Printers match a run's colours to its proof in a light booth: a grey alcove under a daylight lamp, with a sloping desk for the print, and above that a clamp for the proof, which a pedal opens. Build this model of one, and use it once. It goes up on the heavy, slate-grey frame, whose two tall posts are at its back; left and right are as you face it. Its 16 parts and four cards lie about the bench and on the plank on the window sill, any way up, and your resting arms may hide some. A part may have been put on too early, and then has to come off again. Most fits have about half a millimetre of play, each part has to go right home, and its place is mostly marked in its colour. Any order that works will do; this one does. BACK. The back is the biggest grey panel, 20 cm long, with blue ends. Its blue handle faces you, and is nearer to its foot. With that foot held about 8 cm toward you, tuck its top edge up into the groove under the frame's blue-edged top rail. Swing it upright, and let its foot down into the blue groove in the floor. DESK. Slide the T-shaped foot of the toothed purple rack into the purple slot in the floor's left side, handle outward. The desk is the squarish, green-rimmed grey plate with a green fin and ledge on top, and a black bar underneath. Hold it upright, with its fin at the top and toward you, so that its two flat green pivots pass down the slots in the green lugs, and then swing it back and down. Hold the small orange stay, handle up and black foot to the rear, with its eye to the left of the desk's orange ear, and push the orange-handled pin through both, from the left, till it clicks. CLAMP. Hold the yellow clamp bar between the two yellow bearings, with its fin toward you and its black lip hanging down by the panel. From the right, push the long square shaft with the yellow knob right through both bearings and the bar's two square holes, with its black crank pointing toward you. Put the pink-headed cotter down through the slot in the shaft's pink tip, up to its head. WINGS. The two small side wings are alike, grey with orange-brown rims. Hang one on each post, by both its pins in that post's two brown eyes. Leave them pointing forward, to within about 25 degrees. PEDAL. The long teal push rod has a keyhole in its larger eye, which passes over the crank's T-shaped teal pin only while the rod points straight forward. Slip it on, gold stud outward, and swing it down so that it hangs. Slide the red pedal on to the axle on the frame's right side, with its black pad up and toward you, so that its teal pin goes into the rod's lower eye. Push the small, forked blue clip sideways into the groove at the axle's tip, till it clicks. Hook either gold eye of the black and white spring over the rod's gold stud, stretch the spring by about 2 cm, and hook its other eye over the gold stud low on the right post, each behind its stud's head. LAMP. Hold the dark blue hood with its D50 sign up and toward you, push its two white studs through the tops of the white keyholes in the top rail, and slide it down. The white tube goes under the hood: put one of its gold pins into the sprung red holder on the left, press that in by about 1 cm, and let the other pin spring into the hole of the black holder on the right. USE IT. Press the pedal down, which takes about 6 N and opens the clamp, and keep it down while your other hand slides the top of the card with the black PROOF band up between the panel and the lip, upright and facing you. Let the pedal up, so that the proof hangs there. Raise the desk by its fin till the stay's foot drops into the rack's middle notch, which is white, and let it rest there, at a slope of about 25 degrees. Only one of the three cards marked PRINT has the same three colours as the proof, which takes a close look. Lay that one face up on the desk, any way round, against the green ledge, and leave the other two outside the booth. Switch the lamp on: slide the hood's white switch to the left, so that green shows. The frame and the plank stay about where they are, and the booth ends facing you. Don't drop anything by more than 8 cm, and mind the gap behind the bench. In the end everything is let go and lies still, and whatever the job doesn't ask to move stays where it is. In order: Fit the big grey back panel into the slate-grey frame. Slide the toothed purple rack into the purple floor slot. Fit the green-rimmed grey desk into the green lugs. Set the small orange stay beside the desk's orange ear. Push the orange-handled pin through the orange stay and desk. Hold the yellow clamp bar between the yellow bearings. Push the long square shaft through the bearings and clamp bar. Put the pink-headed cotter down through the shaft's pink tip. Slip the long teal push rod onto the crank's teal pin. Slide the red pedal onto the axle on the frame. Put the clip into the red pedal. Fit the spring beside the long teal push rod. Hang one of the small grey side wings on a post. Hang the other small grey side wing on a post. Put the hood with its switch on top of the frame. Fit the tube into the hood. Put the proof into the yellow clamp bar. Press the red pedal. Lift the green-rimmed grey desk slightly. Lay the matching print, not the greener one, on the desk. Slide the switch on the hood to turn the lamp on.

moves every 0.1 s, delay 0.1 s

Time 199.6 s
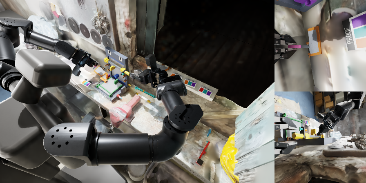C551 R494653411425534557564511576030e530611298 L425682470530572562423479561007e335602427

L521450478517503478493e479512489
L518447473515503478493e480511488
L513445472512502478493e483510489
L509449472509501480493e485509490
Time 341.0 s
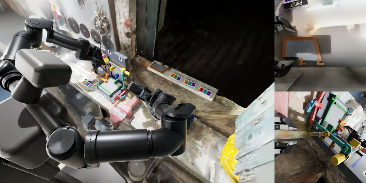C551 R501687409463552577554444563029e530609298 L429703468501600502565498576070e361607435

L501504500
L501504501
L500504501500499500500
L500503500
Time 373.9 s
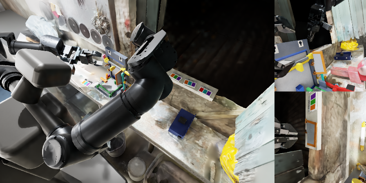C551 R531638428538578551420499560007e512571320 L449642430599513489490597523070e316614414

R526503491e501497494
R512501495e501499497
R504500498
hold
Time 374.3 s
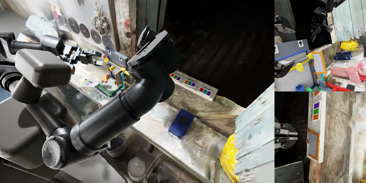C551 R540639425539576551419502559007e512569318 L449642430599513489490597523070e316614414

hold
hold
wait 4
R501500502e500501501
R502499509501499499500e499504506
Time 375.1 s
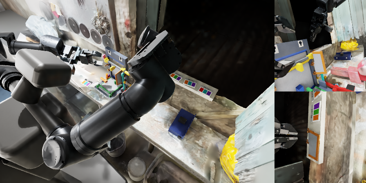C551 R540638425540576551420502559007e512570319 L449642430599513489490597523070e316614414

R503498518501498498500e498509513
R503499525501498498500e496514520
R504499530502498499500e495518525
R504502532501498499500e493522528
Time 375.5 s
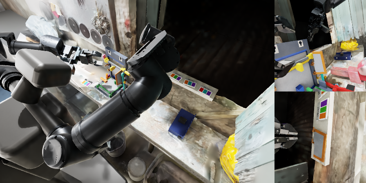C551 R543637432541574553419504558007e511573324 L449642430599513489490597523070e316614414

R504506531e491526530
R503511529e490528530
R503516525e489529528
R503521519500501503500e488529525
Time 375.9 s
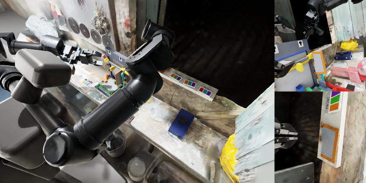C551 R547638443542573554418505557007e508583335 L449642430599513489490597523070e316614414

R502525513499503504500e488528522
R503526508499503504500e488526519
R500525504499503504500e489523516
R500521501498502504500e491518512
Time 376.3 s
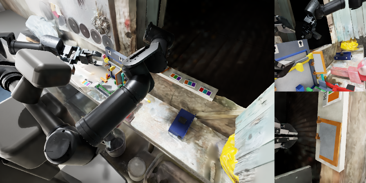C551 R549645448541575552420502560007e503592343 L449642430599513489490597523070e316614414

R498514501498501503500e492512509
R497507502e496506504
R497504501
R498502501
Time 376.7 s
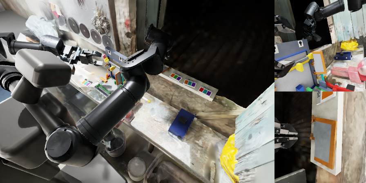C551 R549650447540577550421502561007e501596346 L449642430599513489490597523070e316614414

R498502501
R498501501
R497502501
R498501501
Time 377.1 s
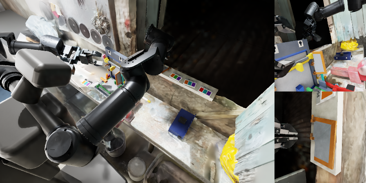C551 R549650447540577550421501561007e501597346 L449642430599513489490597523070e316614414

hold
hold
hold
hold
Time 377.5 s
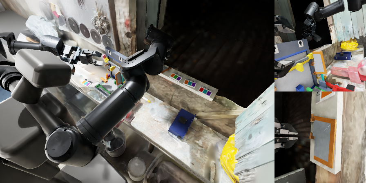C551 R549650448540577550421501561007e501597346 L449642430599513489490597523070e316614414

R500504500
R499507500
R499509499
R501507499
R501506499
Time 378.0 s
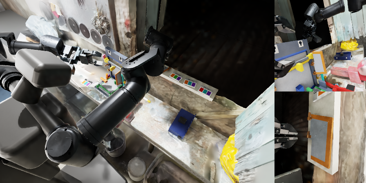C551 R549652448539577550421501561007e501598346 L449642430599513489490597523070e316614414

R501506500
R501506500
R501505499
R501504500e505504496
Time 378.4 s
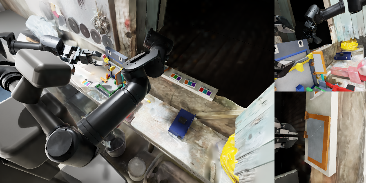C551 R548655448539577550421501561007e502599345 L449642430599513489490597523070e316614414

R501504499
R499504500e505503497
R500503499
R500503500501501501500
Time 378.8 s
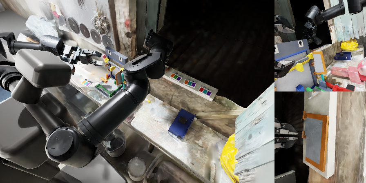C551 R548656448539577550421501561007e502600345 L449642430599513489490597523070e316614414

R501503500
R501503499
R501503499
R501503500
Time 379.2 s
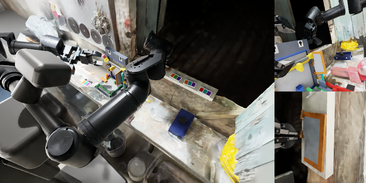C551 R548657448539577550421500561007e503601345 L449642430599513489490597523070e316614414

R500502500
R500502500
R501502500
R501503499
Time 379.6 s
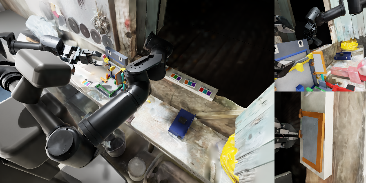C551 R548658448539577551421500561007e503601344 L449642430599513489490597523070e316614414

R501503500
R501503500
hold
hold
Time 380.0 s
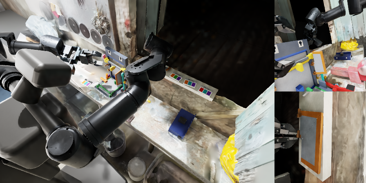C551 R548659448539577551421500561007e504602344 L449642430599513489490597523070e316614414

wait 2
R498500496
R496500493
R496498493
R495498493
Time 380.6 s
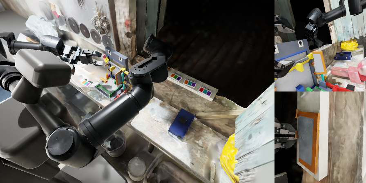C551 R548659446540577550421500562007e507601341 L449642430599513489490597523070e316614414

R494499492
R495499493
R498497497
R500495501500499499500
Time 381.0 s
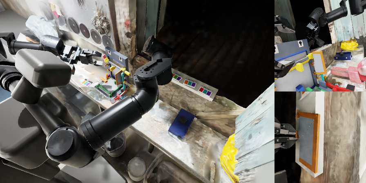C551 R546659444540577550421500561007e511600337 L449642430599513489490597523070e316614414

R500492501
R499489500
R499488499
R499487499
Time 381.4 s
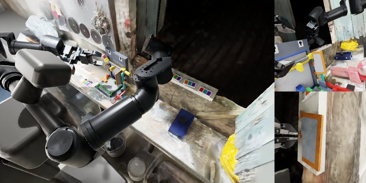C551 R546657444540577550421501561007e511599337 L449642430599513489490597523070e316614414

R499487499
R499487499
R500487499
R499487499
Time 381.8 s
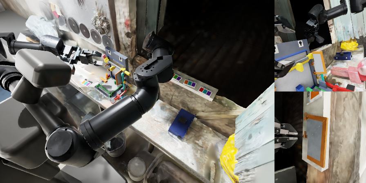C551 R545653443540577550421501561007e511597337 L449642430599513489490597523070e316614414

R499487499
R499490499
R500494500
R500497500
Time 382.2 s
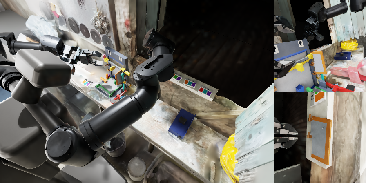C551 R545650443540577551421501561007e511595336 L449642430599513489490597523070e316614414

R500498500
R500498500
R500498500
hold
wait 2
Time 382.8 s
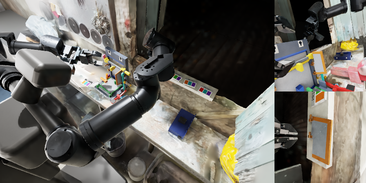C551 R545649443540576551421501561007e511595336 L449642430599513489490597523070e316614414

hold
R497498500500499501500e501499499
R488494499501496504500e505495493
R476487497503491507500e511489483
R465480491505486508500e516485474
R455474484506483510500e519482466
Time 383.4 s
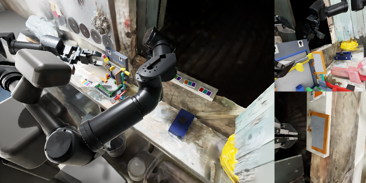C551 R537646442529578556415494553006e514593331 L449642430599513489490597523070e316614414

R446469477506480512500e519481461
R440466469506479512500e517481458
R436465461505479511500e515483456
R436468455505479511500e512486456
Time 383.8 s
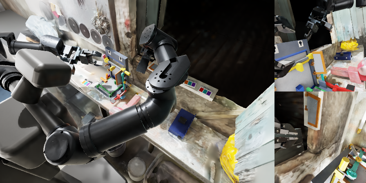C551 R514635432497575566407474526006e521586316 L449642430599513489490597523070e316614414

R440471454505481510500e510489459
R449477456503484508500e507492464
R460483464502488506500e504495473
R477489478502493503500e502497483
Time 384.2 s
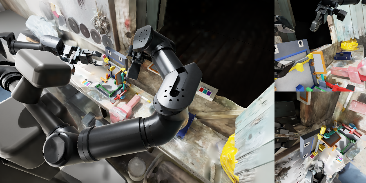C551 R491625414470570565408461500006e525582302 L449642430599513489490597523070e316614414

R491496491501497501500e501499493
R499499498
hold
hold
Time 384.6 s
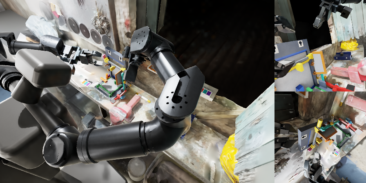C551 R487623410466568565409459496006e525581298 L449642430599513489490597523070e316614414

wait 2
L500501496498500499500e499502499
L502501486493499496500e497507497
L504500473487498493500e495514493
L505498461481497491500e494520490
L505494454477496490500e494524488
